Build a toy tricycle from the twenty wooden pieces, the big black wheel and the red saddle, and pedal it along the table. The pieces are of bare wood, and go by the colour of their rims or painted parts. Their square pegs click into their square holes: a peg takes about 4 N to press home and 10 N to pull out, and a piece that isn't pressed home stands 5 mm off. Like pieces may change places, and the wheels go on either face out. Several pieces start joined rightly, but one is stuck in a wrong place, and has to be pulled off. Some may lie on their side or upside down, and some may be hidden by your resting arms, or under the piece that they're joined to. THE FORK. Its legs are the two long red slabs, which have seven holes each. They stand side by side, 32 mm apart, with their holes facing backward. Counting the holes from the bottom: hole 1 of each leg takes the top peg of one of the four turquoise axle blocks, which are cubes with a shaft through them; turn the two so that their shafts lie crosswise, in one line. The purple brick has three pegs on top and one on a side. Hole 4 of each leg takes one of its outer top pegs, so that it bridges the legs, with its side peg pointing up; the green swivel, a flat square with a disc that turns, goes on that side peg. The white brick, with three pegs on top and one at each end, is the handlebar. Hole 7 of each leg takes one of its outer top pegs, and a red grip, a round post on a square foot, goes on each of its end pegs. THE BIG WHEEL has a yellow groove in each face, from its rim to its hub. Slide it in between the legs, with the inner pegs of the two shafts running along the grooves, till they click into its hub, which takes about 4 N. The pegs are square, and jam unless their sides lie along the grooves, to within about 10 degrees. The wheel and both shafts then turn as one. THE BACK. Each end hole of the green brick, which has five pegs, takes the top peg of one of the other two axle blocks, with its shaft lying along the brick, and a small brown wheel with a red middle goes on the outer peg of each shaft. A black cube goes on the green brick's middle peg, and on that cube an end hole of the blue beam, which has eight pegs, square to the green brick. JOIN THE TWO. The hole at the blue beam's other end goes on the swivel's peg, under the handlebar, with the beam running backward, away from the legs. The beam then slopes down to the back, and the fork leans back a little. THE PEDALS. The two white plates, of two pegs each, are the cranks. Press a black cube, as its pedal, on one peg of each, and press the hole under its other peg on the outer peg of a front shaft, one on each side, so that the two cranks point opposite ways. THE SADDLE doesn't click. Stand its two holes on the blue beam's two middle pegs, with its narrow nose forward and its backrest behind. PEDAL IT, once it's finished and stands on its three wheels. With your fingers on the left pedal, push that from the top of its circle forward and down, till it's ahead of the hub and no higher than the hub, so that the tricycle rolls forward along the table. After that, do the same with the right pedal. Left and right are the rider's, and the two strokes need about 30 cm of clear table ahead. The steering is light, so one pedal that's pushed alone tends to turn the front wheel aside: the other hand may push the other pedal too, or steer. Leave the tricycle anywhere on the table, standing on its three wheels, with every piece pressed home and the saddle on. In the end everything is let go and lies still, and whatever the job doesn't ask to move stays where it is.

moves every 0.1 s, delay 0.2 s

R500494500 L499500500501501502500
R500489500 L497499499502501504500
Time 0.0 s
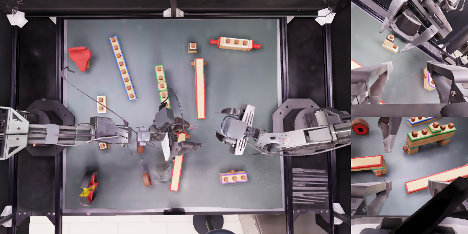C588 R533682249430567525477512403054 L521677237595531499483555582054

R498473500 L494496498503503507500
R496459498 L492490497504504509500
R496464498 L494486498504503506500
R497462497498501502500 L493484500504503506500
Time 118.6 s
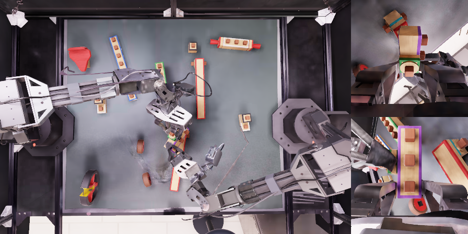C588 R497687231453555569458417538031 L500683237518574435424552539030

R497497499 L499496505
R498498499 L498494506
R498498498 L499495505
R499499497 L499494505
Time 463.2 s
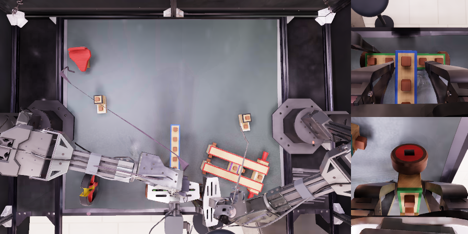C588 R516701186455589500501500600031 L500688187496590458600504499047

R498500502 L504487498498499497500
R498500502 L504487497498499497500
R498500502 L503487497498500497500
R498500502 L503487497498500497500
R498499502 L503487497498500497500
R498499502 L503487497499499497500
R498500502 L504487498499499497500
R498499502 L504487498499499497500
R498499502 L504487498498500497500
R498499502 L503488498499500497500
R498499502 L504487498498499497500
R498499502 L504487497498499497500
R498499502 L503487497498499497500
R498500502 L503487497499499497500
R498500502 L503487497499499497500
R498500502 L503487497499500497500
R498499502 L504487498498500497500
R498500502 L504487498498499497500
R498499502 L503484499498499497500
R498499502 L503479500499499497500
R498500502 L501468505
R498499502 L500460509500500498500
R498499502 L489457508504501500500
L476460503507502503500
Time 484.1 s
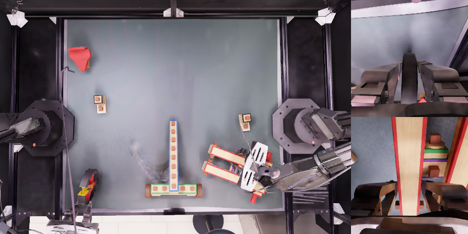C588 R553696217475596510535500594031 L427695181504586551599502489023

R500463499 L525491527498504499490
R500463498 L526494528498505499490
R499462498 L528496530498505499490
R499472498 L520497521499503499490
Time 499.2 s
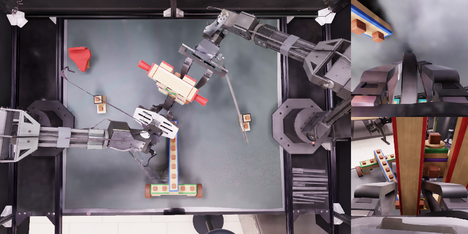C588 R509666270450527418586501448031 L494700261524586545588499453023

R499504499 L500502499
R499502499 L500502499
R499503499 L500502499
R500504499 L500502498
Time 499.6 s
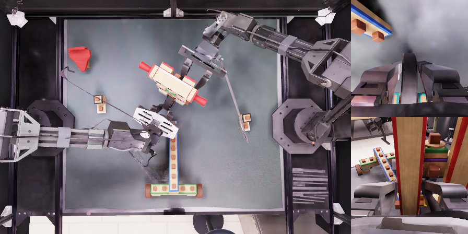C588 R509669270450527418586501449031 L494700261524586545588499453023

R500503499 L500502499
R499503500 L500502499
R499505499 L500502499
R499505499 L500502499
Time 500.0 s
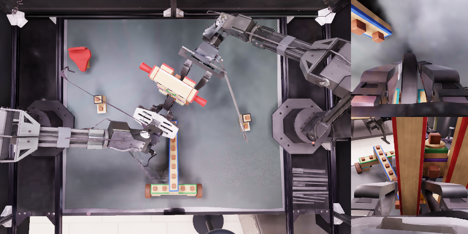C588 R509671270450527418586501449031 L494700261524586545588499453023

R499504499 L500502499
R499505499 L500502499
R500500500500500500490
R500500500
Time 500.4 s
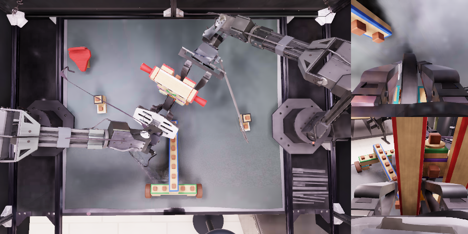C588 R509672270450527418586502449031 L494700261524586545589499453023

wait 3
R500501499
R501502498
R501504498
R501505498
R501506498
R500506498
R501505498
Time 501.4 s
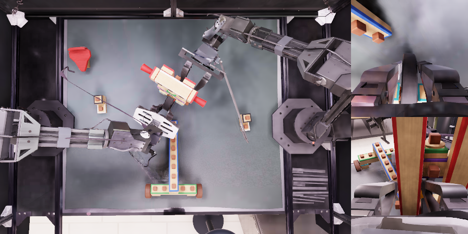C588 R509674270450527418586501448031 L494700261524586545589499453023

R501504498
R501504498
R501504498
R500504498
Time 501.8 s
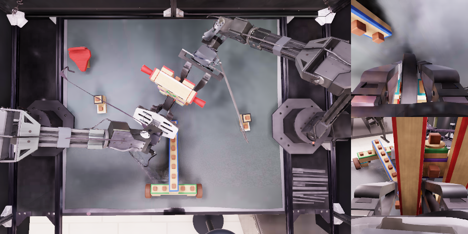C588 R509676270450528418586501448031 L494701261524586545589499453023

R500504499
R501504498
R500503499
R500503499
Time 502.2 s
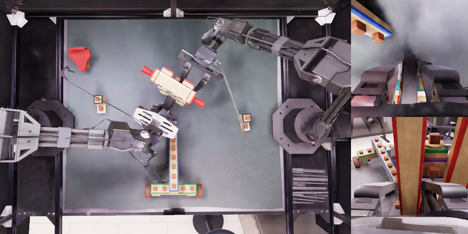C588 R509678270450528418586501448031 L494701261524586545589499453023

R501503498
R500502498
R500502499
R500502498
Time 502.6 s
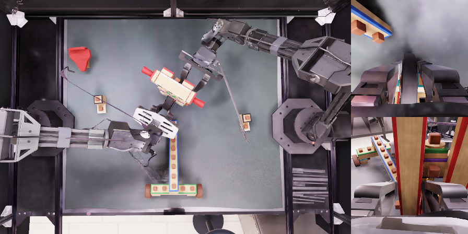C588 R509679270450528418586501448031 L494701261524586545588499453023

R500504498
R500505498
R501507498
R501508498
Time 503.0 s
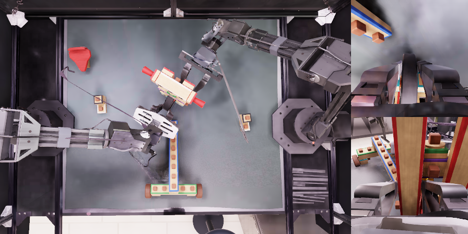C588 R509679270450527418586501449031 L494701261524586545588499453023

R500509498
R500509498
R500500500
hold
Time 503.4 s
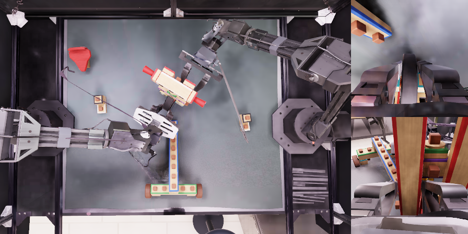C588 R509679270450526417586502449031 L494701261524586545588499453023

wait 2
L500501499500500501522
L500500499500500501522
L501500499500500500518
L502497499
L502497499
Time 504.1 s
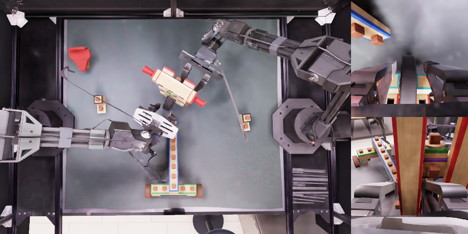C588 R509679270450526417586501449031 L494702261523586545589500454042

L502497499
L502497499
L501497500
L502497499
L502497499
L502497499
L502497499
L502497499
L502497499
L502497499
L502497499
L502497499
L502497499
L502497499
L502497499
L502497499
L502497499
L502497499
L502497499
L502497499
L502497499
L502497499
L501493497
L500489494
L497478489500501499510
L496468484500501499510
R500495500 L497464477497500499506
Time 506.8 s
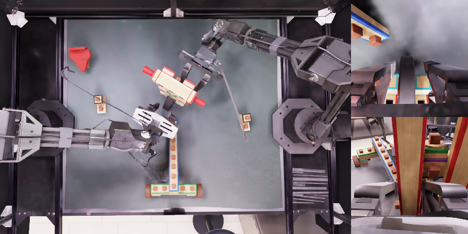C588 R509679270450526417586501449031 L493702261522587545589501454043

R500490500 L500464475495498499500
R500482500 L506474476490494499500
R500475500 L510484476487491500500
R499470500501498503490 L512493478484489501500
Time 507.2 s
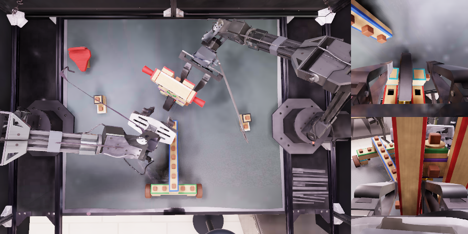C588 R509679270450527418586501448031 L490694256519588544590502456053

R499465500502497504490 L513501480484488503500
R498469501506492503490 L514503483483487503500
R497474502509488502490 L514503484483486503500
R497479501511485502490 L515503483483486502500
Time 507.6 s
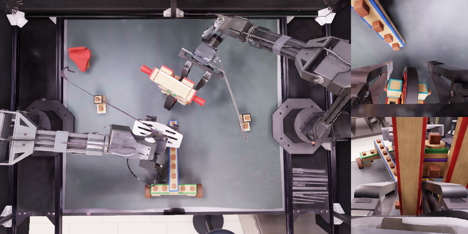C588 R510675271453530417587498450031 L493693248511595528596498471053

R497485501510484501490 L514503484484487502500
R498490500506489500490 L511499487488491501500
R498491500505490500490 L510497489490492501500
R498490500505490500490 L510497489491493500500
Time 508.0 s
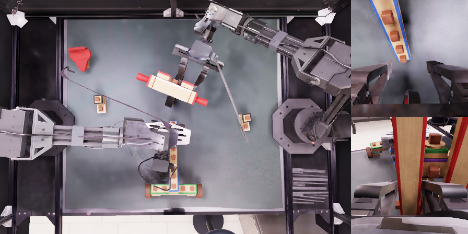C588 R509671272465540415593503463031 L496696244504599513599498485053

R498490499505490500490 L509498490491493500500
R497491498504492501490 L508497492492494500500
R497490499506489500490 L508496493493495500500
R497490501508486499490 L508495493494495499500
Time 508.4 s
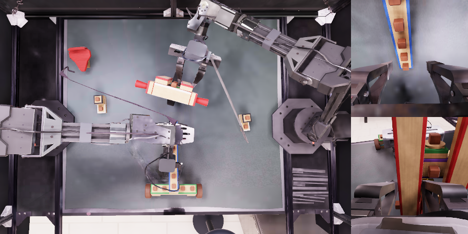C588 R509670273477548416597502475031 L498698241500600502600500494053

R498490501510484499490 L507494494496496499500
R498490500510483499490 L506494496498498499500
R498490499507487500490 L505493497
R499491499504491500490 L505492497
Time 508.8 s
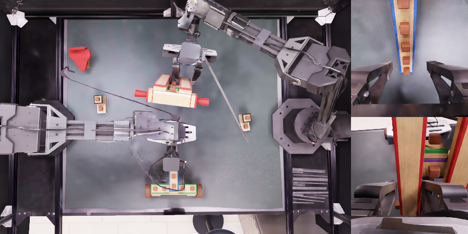C588 R509670275492558419600501490031 L499699240498600497600502499053

R499491498502495501490 L505492497
R499492498500497502490 L505493497
R499492497499498502490 L505493498
R499492496499498502490 L505493498
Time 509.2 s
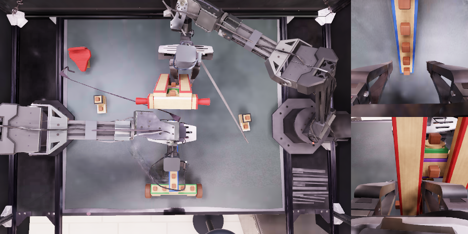C588 R509670276500563423600499499031 L499699239498600497600502500053

R499492496499499502490 L505493497
R498491496499499503490 L505493498
R498491495499499503490 L505492497498500497500
R499491496498499503490 L505492498498500497500
R499491496499498502490 L504493498
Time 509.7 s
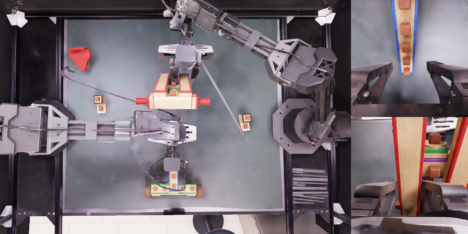C588 R509670276501564423600498499031 L499699239498600497600502500053

R499491495498498502490 L503493498
R499491495498499502490 L503492498
R499492495498499502490 L503493497
R499492495498499503490 L503493497
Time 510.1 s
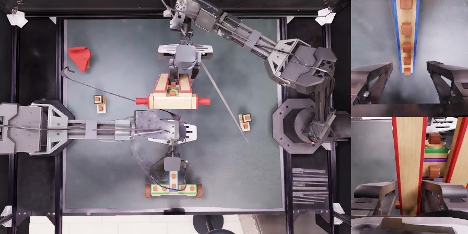C588 R509670276501564423600498500031 L500699239498600496600502500053

R499491495499499503490 L503493497
R499491495498499502490 L503492497
R500491495498498502490 L503492497
R500491495498498503490 L503493498
R499491495498499503490 L502493498
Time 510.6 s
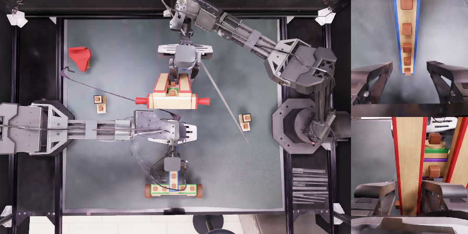C588 R508670276501564423600498499031 L500699239499600495600501500053

R498491495499499503490 L502493498
R499491495498499502490 L503493498
R500491495498498502490 L503493498
R499491495498498503490 L502493499
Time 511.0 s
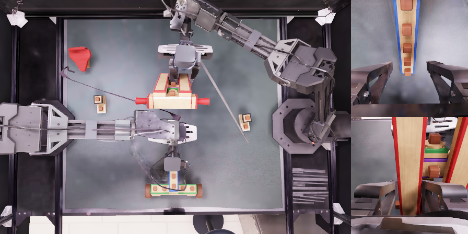C588 R508670276500564423600498499031 L500699239499600495600501500053

R499491495498499503490 L502493499
R499491495499499503490 L502493499
R499491495498499502490 L502493499
R499491495498498502490 L502493499
R500491495498498503490 L502494499
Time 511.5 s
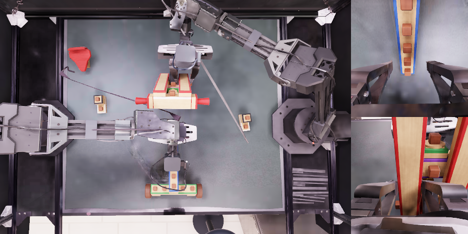C588 R508670276500564423600498499031 L500699239499600495600501500053

R499491495498499503490 L502493499
R499491495498499502490 L502493499
R499491495498499502490 L502493499
R499491495498498503490 L502493499
R499491495498498503490 L502495499
R499490495498499503490 L502496499
R499491495498499503490 L502499498
R499491496499499503490 L501502499
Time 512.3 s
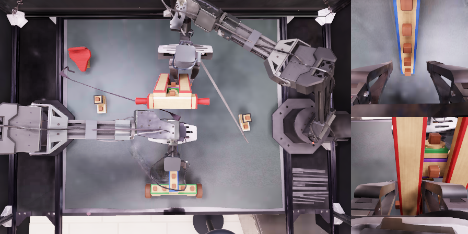C588 R509670276501564423600498499031 L500699239499600495600501500053

R499491495498499503490 L500504499
R499491495498499503490 L500507499
R500491495498498502490 L499508498
R500491495498498502490 L498510499
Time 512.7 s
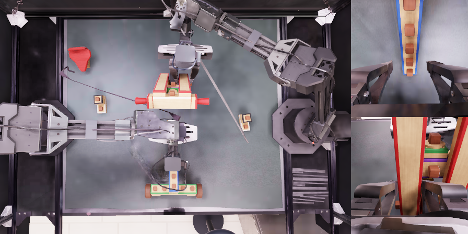C588 R508670276500564423600498499031 L501699239501600495600499500053

R500491495498498502490 L497510498
R499491495498499503490 L498511498
R499491495499499503490 L498512498
R499491496499499503490 L498513498
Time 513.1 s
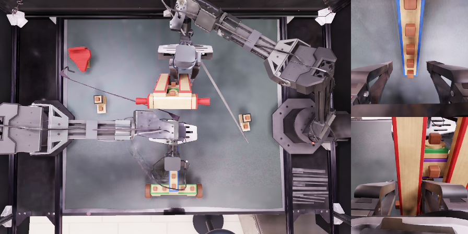C588 R509670276501564423600498499031 L501701239502600495600498500053

R499491495498499503490 L497511498
R500491495498498502490 L497511498500500502500
R500491495498498502490 L497513499
R499491495498498503490 L497514498
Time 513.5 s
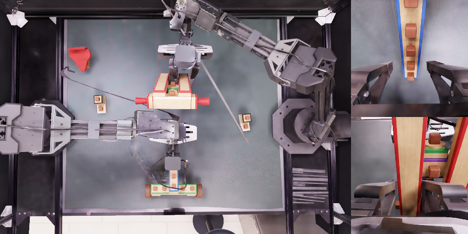C588 R508670276500564423600498499031 L501703239501600495600499500053

R499491495499499503490 L497511499
R499491495499499503490 L497510499
R499491495499499503490 L498512498
R500491495498498503490 L497513498
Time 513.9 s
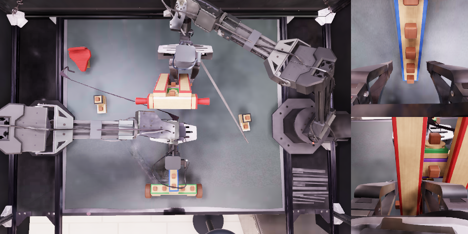C588 R508670276501564423600498499031 L501706239501600495600499500053

R500490495498498502490 L497511498
R500490495498498502490 L497510499
R499491495498499502490 L497508499
R499491495499499503490 L497507498
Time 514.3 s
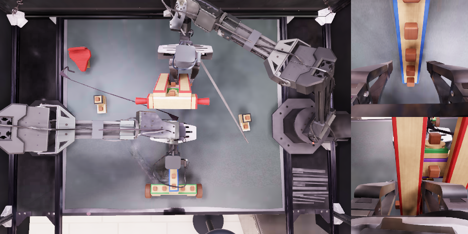C588 R509670276501564423600498499031 L501708239501600495600499501053

R499491495499499503490 L497506498
R499491495498499503490 L497505498
R500491495498498503490 L497505498
R500491495498498503490 L497505498
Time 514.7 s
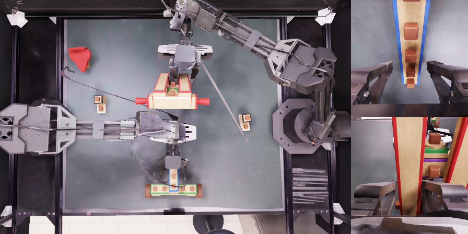C588 R508670276500564423600498499031 L501708239501600495600499501053

R500491495498498502490 L497505498
R500491495498498502490 L497505498
R500490495498499503490 L498504498
R499491495499499503490 L499502499
R499492495498499502490
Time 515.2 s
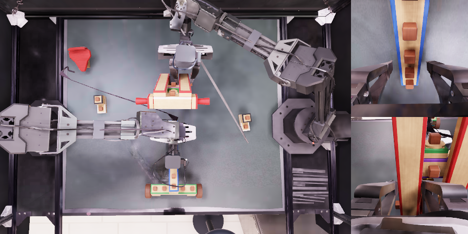C588 R509670276501564423600498500031 L501709239500600495600500501053

R499490495498498503490
R500491495498498503490
R499491495498499503490
R499491495499499502490
R499490495498499503490
R500491495498498503490
R500491495498498503490
R499491495498499503490
R499491495499499502490
R500491495498498502490
R500491495498498503490
R499491495498498503490
R499491495498499502490
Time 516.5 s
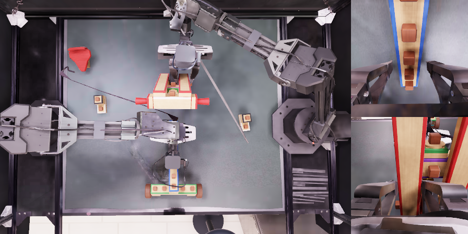C588 R508670276501564423600498499031 L500710239500600495600500500053

R499491495498499503490
R499491495499498503490 L500499500500500500460
R499491495498499503490 L500500500500500500460
R499491495498499503490 L500500500500500500460
R499491495498499503490 L500500500500500500470
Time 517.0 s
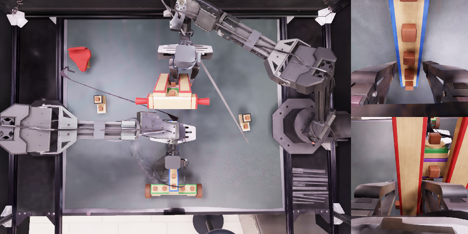C588 R508670276501564423600498499031 L500710239500600495600500500040

R500491495498498502490 L500500500500500500470
R500490495498498502490 L500500500500500500470
R500490495498499503490
R499490495499499503490
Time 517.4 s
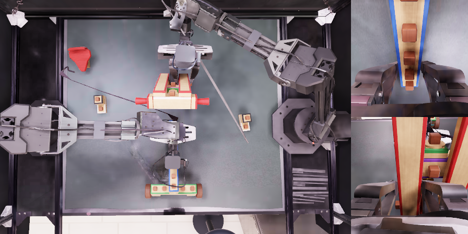C588 R508670276500564423600498499031 L500710239500600495600500500031

R499491495499499503490
R499491495498499503490
R500490495498498502490
R500490495498498502490
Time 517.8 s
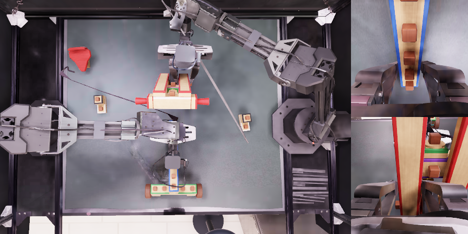C588 R508670276500564423600498499031 L500710239500600495600500500031

R500490495498498503490
R499491496499499503490
R498491495499499503490
R499491495499499503490
R499491495498499503490
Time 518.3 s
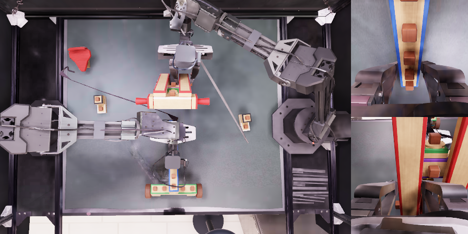C588 R509670276501564423600498499031 L500710239500600495600500500031

R500491495498498502490
R500490495498498502490
R500491495498498502490
R499491495499499503490
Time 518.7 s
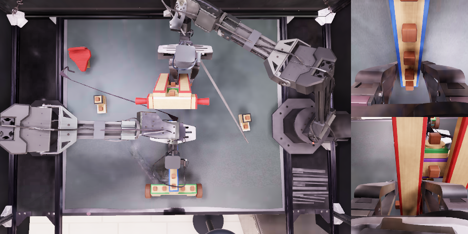C588 R509670276501564423600498499031 L500710239500600495600500500031

R499491495499499503490
R499491495499499503490
R499491495498499503490
R500490495498498502490
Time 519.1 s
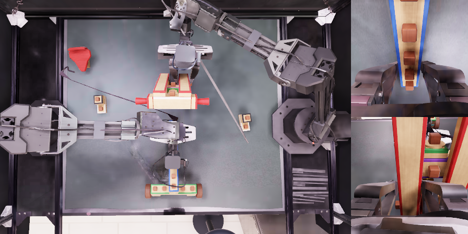C588 R508670276501564423600498499031 L500710239500600495600500500031

R500490495498498502490
R500490495498498503490
R499491495499499503490
R499491495499499503490
R499491495498499503490
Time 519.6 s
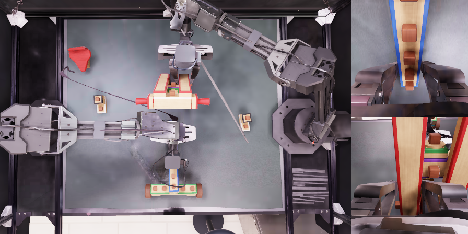C588 R509670276501564423600498500031 L500710239500600495600500500031

R500491495498498502490
R500491495498498502490
R500490495498498503490 L500496500503500500490
R499491495499499503490 L500492500505500500490
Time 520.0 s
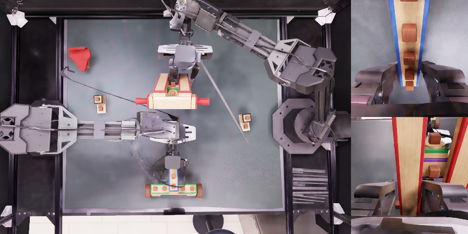C588 R509670276501564423600498499031 L500710239500600495600500500031

R499491495498499503490 L500481499510500500490
R499491495498499503490 L502469498514500499490
R500491495498498502490 L504459496518501498490
R500491495498498502490 L505454494520502497490
